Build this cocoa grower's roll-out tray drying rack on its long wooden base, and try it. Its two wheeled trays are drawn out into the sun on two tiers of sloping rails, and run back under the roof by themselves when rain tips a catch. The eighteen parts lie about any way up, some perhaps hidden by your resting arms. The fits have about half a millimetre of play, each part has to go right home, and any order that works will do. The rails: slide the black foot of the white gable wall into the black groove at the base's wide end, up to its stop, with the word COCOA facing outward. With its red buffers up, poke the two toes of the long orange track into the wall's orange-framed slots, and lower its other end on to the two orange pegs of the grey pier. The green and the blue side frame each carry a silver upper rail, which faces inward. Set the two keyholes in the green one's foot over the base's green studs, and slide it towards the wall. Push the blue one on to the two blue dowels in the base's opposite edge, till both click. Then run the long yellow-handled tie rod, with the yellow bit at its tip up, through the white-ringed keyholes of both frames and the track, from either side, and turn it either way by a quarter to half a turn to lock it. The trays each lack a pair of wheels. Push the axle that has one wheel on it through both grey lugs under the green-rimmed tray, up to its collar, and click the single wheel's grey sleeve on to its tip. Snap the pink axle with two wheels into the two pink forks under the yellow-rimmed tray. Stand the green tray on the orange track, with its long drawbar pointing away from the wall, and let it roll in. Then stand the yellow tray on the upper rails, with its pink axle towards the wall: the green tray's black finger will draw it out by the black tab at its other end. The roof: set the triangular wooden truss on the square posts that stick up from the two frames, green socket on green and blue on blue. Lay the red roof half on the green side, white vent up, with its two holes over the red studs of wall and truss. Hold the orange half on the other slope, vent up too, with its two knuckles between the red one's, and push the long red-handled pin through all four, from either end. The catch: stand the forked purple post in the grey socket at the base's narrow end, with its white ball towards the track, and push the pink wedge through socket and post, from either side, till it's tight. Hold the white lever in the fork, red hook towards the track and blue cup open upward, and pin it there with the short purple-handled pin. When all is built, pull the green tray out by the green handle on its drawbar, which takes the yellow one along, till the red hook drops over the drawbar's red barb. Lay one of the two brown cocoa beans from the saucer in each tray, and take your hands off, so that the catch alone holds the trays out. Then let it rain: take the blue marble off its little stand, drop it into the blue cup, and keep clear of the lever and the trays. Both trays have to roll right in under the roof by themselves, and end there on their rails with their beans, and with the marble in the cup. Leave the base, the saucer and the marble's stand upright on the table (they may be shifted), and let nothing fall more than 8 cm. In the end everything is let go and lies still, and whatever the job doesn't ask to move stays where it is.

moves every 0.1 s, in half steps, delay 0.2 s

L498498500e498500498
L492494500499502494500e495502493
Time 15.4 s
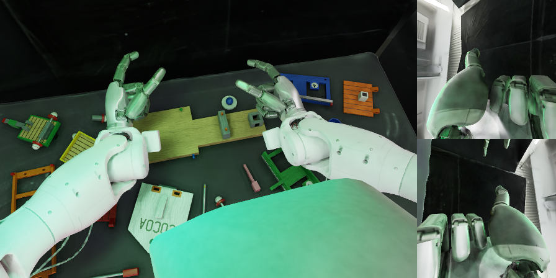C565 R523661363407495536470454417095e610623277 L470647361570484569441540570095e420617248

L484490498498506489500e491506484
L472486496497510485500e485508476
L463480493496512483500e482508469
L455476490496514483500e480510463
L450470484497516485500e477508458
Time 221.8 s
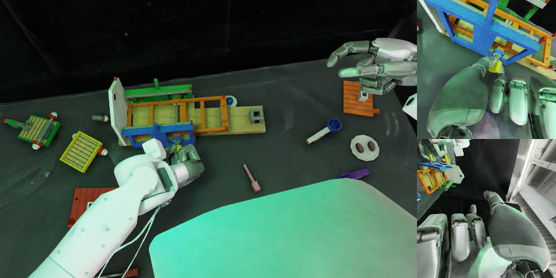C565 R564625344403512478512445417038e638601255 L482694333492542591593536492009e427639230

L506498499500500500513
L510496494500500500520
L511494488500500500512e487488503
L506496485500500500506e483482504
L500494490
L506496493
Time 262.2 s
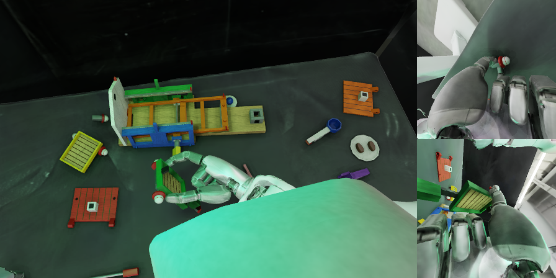C565 R483661299404519478513460409069e609635268 L393701247498597477487522597010e400573215

L502500500500500500492
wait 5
L500488500
L500476500
L500482502
L500482502
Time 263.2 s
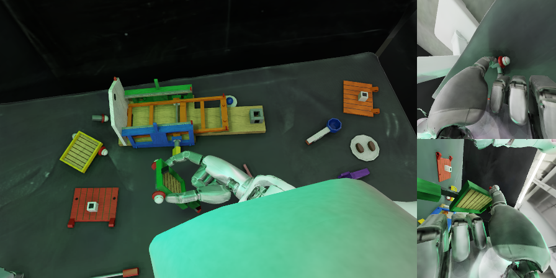C565 R483661299404519478513460409069e609635268 L393699246498597477487522597010e400571216

L500476500
L500482502
L500490502
L500494500
L500496500
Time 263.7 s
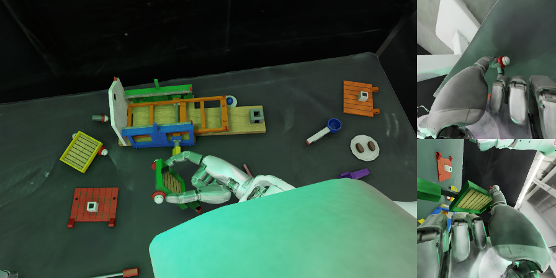C565 R483661299404519478513460409069e609635268 L393695247497597477487522597010e402566218

hold
hold
hold
L500500502500498498492e500500500
L499500506498490500492e500500498
L499500514494480501492e498500498
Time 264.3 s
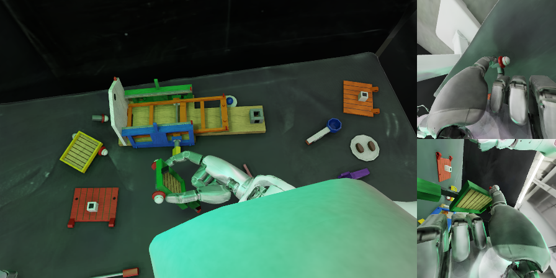C565 R483661299404519478513460409069e609635268 L393694247498597477487522597010e402566218

L499500520492470498492e498500498
L505498522489462495492e499502496
L514496522485456493492e499502496
L526494522482452488492e499502496
L540490522480452481492e499502496
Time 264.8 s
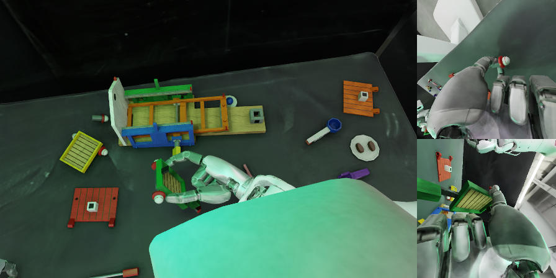C565 R483661299404519478513460409069e609635268 L393694251507595470464530588010e402566217

L555482521477454476492e499502494
L569474520474456469492e499502494
L583466521476460464492e499502494
L592456521476466462493e499500494
L594444522477472458493e499500496
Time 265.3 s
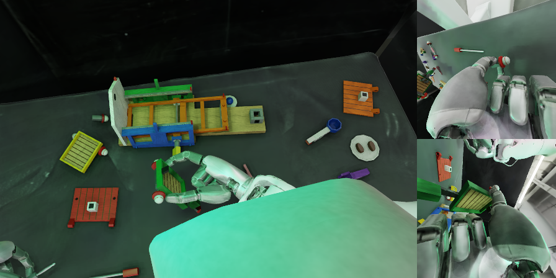C565 R483661299404519478513460409069e609635268 L407689256542582460441558557010e402566216

L594436522479478456493e499500496
L585434522481486459493e499502496
L574436519484490463493e499502496
L558444515489492469493e499502496
L542456512493496476493e498500498
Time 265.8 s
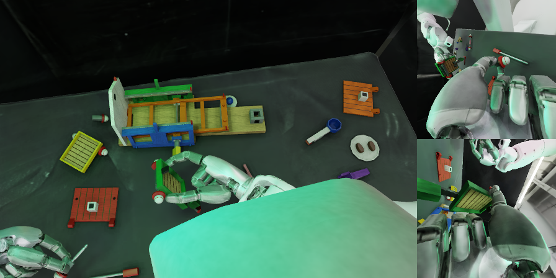C565 R483661299404519478513460409069e609635268 L431674261576550458460586531010e402566215

L525474508497498487493e500500500
L510490502e500500500
hold
hold
hold
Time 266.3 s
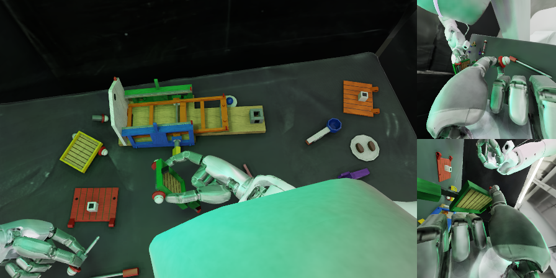C565 R483661299404519478513460409069e609635268 L439666263583537459472592526010e402566215

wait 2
L503500503498498498493e500502502
L515500506497494493493e499506504
L531500507494490488493e499510506
L545500510491484484493e498514510
L555502511488478481493e497518512
L563500512485474478493e495524511
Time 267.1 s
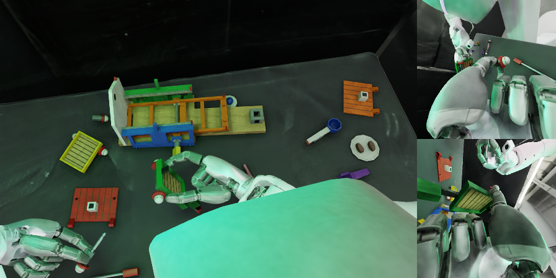C565 R483661299404519478513460409069e609635268 L444666265588530463477595521010e401568216

L569498514482472473493e495528513
L569498514476470472493e495530513
L567498513472466471493e495532511
L563496512470466470493e496532507
L557494511466466470493e497532505
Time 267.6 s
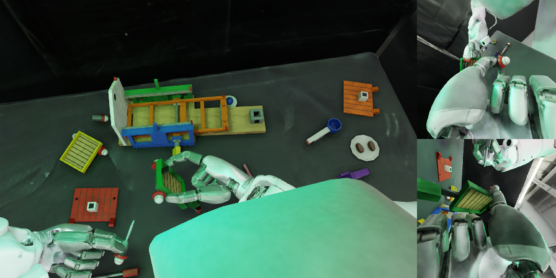C565 R483661299404519478513460409069e609635268 L461665269599503485497600501010e400574219

L551496510464466471493e497532503
L545498508464470471493e498530502
L537496507465472473493e498530500
L530498505468474476493e498524498
L523498505472478479493e498522498
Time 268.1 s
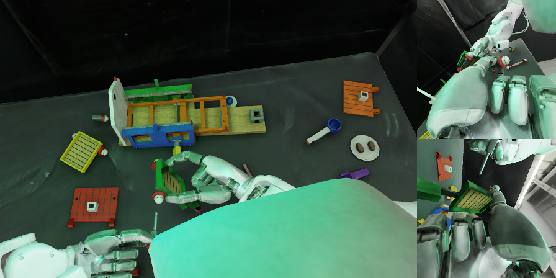C565 R483661299404519478513460409069e609635268 L476663272595477520528592473010e399583220

L518500504475484482493e498518498
L512500501482488488493e498514498
L508502500489494493493e500508498
Le500504500
hold
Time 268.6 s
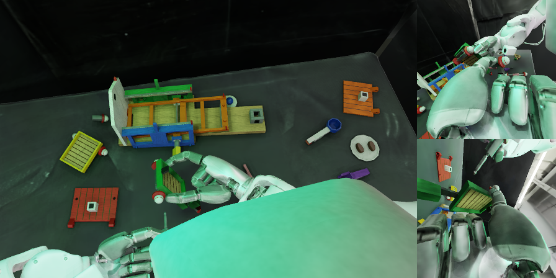C565 R483661299404519478513460409069e609635268 L481663273586469540547579461010e399587220

hold
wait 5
L505496503
L511494507
L515494507
L513496507
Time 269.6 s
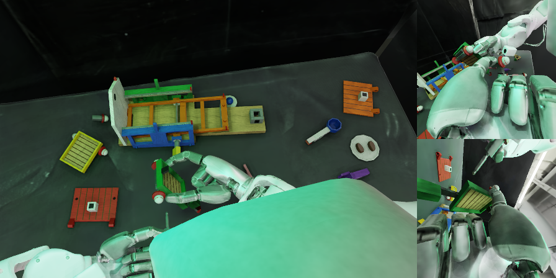C565 R483661299404519478513460409069e609635268 L482663273586469541548578460010e399588220

L511496505
L511496505
L509496504e504490517
L507496504e504490517
L505496503
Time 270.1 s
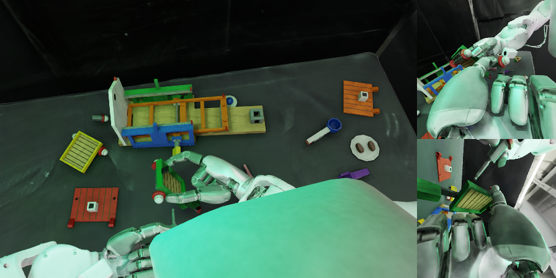C565 R483661299404519478513460409069e609635268 L485662275586469541548578460010e400587222

L503500505
L501502506
L500502508
L500502508
L499502506
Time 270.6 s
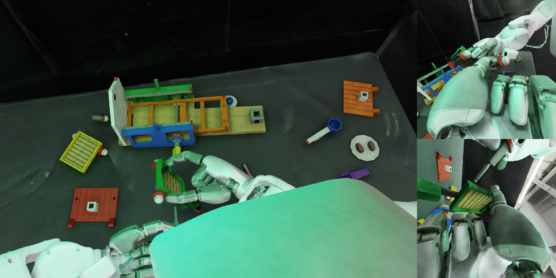C565 R483661299404519478513460409069e609635268 L486661276586469541548578460010e401586226

L499502506
L501502506e506492518
L501502506e506490520
L500502508
L500502508
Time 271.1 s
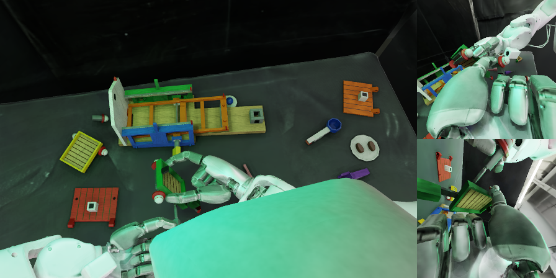C565 R483661299404519478513460409069e609635268 L486662278586469541548578460010e401586228

L499502506
hold
hold
hold
hold
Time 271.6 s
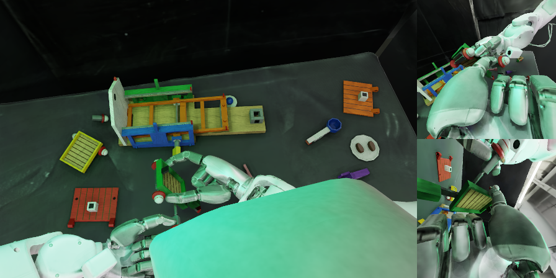C565 R483661299404519478513460409069e609635268 L485663279586469541548578460010e402586230

hold
L500500500500498502493
L500502502
L499502506
L499504506
L499502504
L499502504
L499504506e507496516
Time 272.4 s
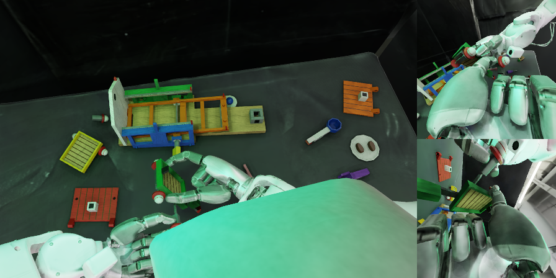C565 R483661299404519478513460409069e609635268 L485663280585469542548579461010e402586231

L501504506e506496518
L501502506
L499502504
L499504506
L499504506
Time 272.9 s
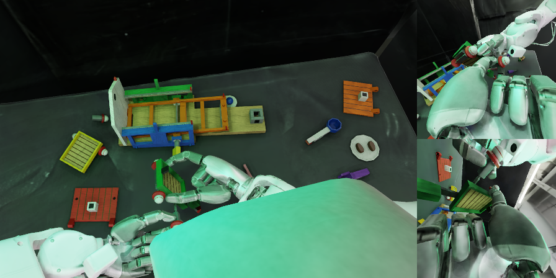C565 R483661299404519478513460409069e609635268 L485664281586469542548579460010e403585233

L499502504
hold
hold
hold
hold
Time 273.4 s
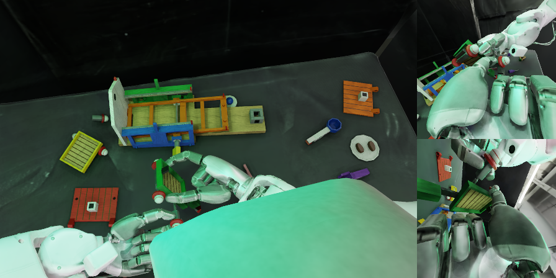C565 R483661299404519478513460409069e610635268 L485664282586469542548579460010e404586234

R500498498 L501502504
R501498494 L501502506
R501498496
R501498496 L499502504
R501498494 L499502506
R501498494 L499502504
hold
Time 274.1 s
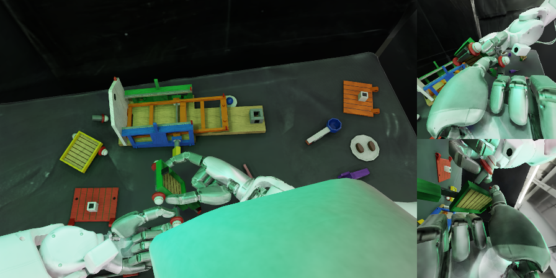C565 R483660298404519478513460409069e610634267 L485665284585469542548579461010e404586235

Le504496509
Le504496509
hold
hold
hold
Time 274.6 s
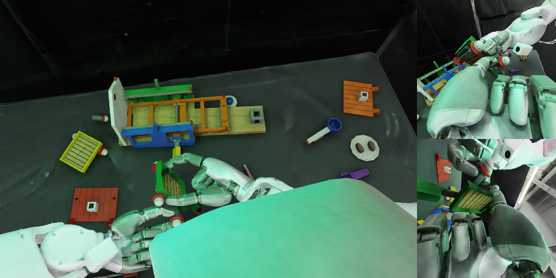C565 R483660297404519478513460409069e610634267 L485665284585469542548579460010e404586236

R500500498 L500502502502502500493
R501498496 L499502506
R501498496 L499502504
R501498494 L499502506
R500496492 L498502508
R499498494 L499502506
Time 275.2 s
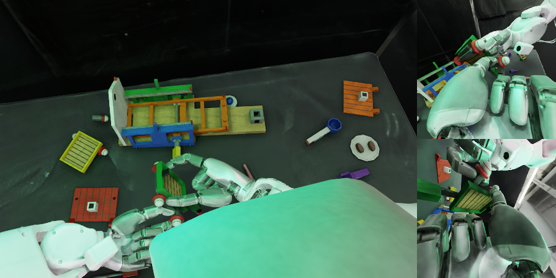C565 R483660297404519478513460409069e610634267 L485665285586469541547579461010e405586237

hold
Le506496512
Le506496512
hold
hold
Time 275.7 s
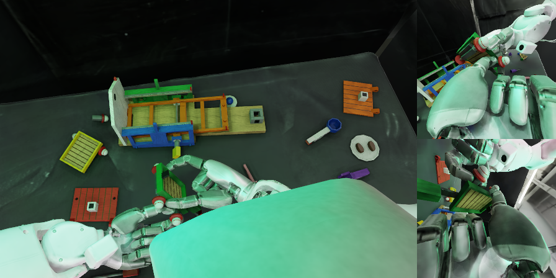C565 R483660296404519478513460409069e611634267 L484665285586469541547579460010e405585238

hold
hold
R500498498 L500502502
R501498496 L499502506
R501498496 L499502504
R501498496 L499502504
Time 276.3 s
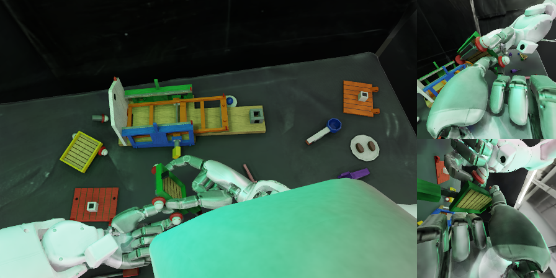C565 R483659295404518478513460409069e611634267 L484666286586469541547579461010e406585239

R501498494 L501504506500502500493
R501500496 L501504504e509496516
hold
R499498496
R499498496
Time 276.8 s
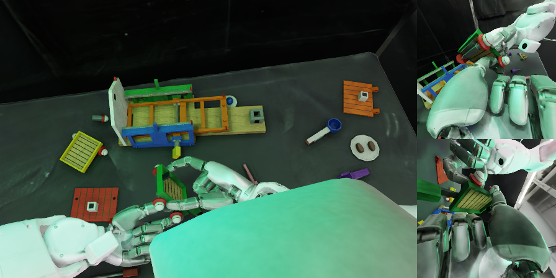C565 R484659295404519479512460409069e611634267 L485666286586469540547579460010e407585241

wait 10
R499498496
R501498496 L501502504500500500493
R501498496 L501502504
R499498496 L499500504
R497498495 L497500503
R497498495 L497500503
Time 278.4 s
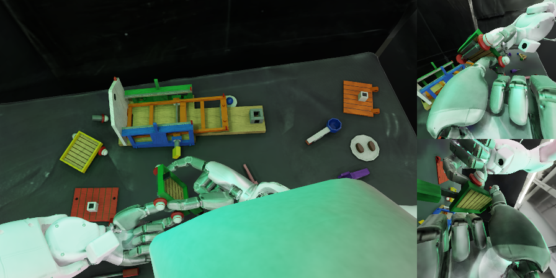C565 R484659295404519479512460409069e611634267 L485666286587469539547579460010e407585242

R499498496 L499500504
R499498496 L499502504
R499498494 L499502504
R497498495 L497500503
R497498495 L497500503
R497498495 L497502503
R499498496 L499502504
R499498496 L499500504
R499498496 L497500503
R498498498 L500500502
R500500500 L502500500
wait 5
L500500502500500500514
L500500502500500500506
hold
hold
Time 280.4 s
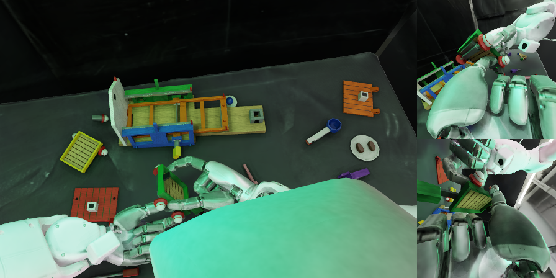C565 R484659295404519478513460409069e611634267 L485666287587469539547579460014e407585242

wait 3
L499498496500500500509
L499496494500500500509
L499496496500500500505
hold
hold
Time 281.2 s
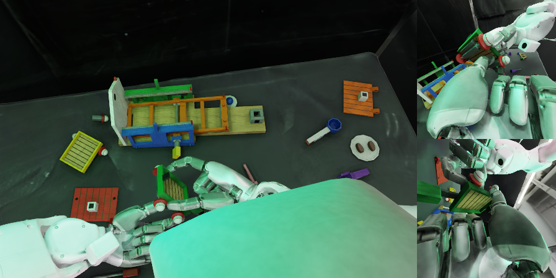C565 R484659295404518478513460409069e611634267 L485666286586469540546579460019e407585241

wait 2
L493502496
L487504495
L485508494
L485508494
L487508495
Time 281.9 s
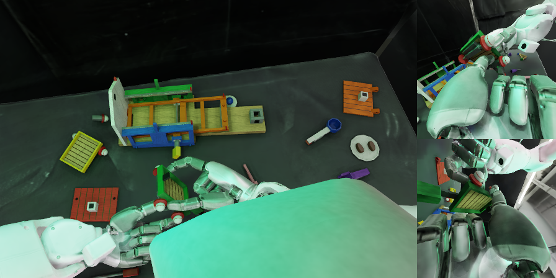C565 R484659295404519478513460409069e611634267 L483666286586469540547579460020e407585240

L489508495
L489506495e504494509
L489506495e506492512
L490506498
L492506498
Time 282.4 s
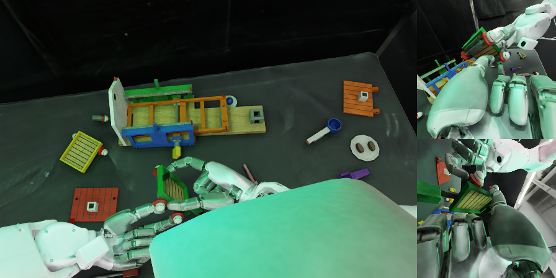C565 R484659295404519478513460409069e611634267 L480667284586469539547579460020e406584240

L492504498
L493506496
L493506496
L493506496e506494510
L493504496e508492512
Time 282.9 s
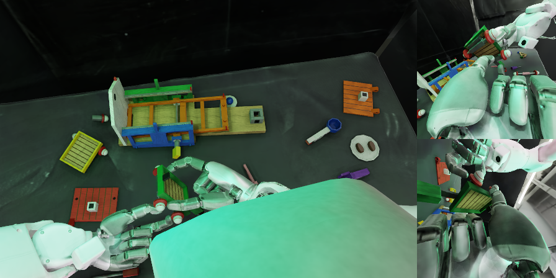C565 R484659295404519478513460409069e611634267 L478668284586469540547579460020e407584241

L492504498
L492506498
L492506498
L493506496
L495504497
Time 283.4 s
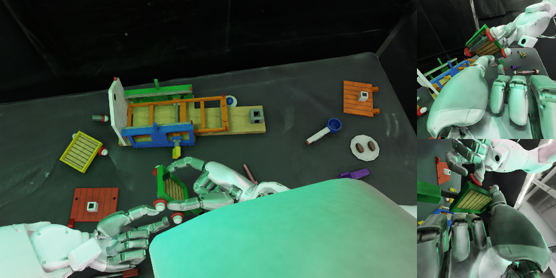C565 R484659295404519478513460409069e611634267 L477668284586469539547579460020e408583242

L497504497498500502513e506494510
L498502498498500502513e508494512
L500502500500500500508
hold
hold
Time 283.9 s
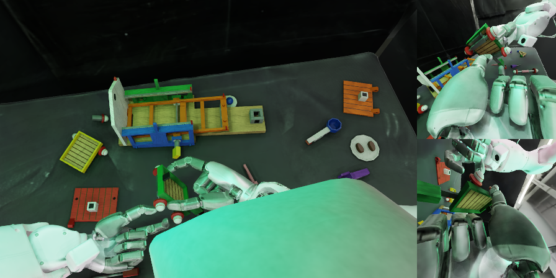C565 R484659295404519478513460409069e611634267 L476668283586469540547579460031e408583243

hold
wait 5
L498500502502500502500e500498500
L497500503505504503500e500500500
L496500509511508505500e500502502
L493502515519510508500e502502502
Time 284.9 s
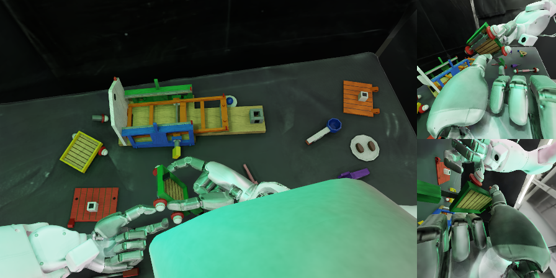C565 R484659295404519478513460409068e611634267 L476669284587469539546580460032e408583243

L490502518524512512500e502502502
L487502522527516515500e501502504
L484504527531518515500e503504505
L481504530533520518500e503506505
L478504532535522518500e503504505
